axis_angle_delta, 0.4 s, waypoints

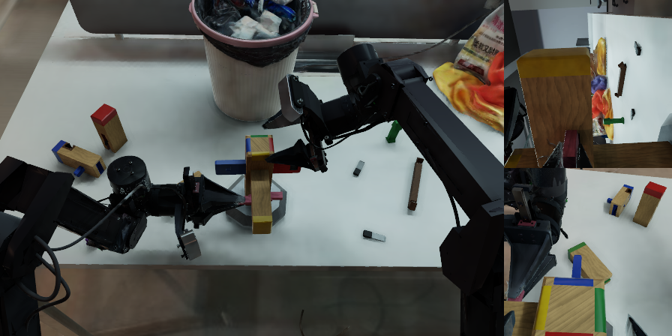R 424 -7 204, -9 87 -49, 99 11 -1, 71. L 350 48 127, 5 -100 1, 1 -1 -100, 7. Camera -2 12 716, 58 2 -81, 6 -100 2

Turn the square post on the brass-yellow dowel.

right position: -0.2 1.6 -1.9; rotation: -0.45 -0.89 -0.02 0.5; gripper: 7.2
left position: 0.0 0.0 0.0; gripper: 0.0
